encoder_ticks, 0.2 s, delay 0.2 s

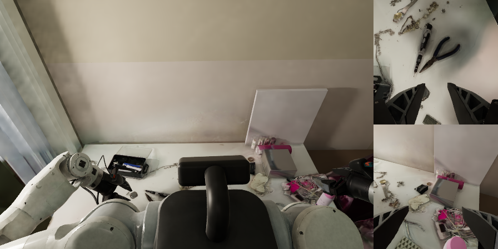R joints -145 -61 169 -130 36 44 62, 252 -405 245, 76 30 -58, 38 -93 1, 80. L joints 127 -15 -113 -111 -14 -1 -67, 298 282 80, 10 -54 -84, -98 7 -17, 34. Camera -191 43 876, 75 1 -67, -1 -100 -1
398,1356,3967,565,2461,2546,2756,80,3493,1872,761,782,1892,2034,1284,34

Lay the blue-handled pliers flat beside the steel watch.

398,1356,3967,565,2461,2546,2756,80,3511,2182,905,807,1765,1931,1469,34
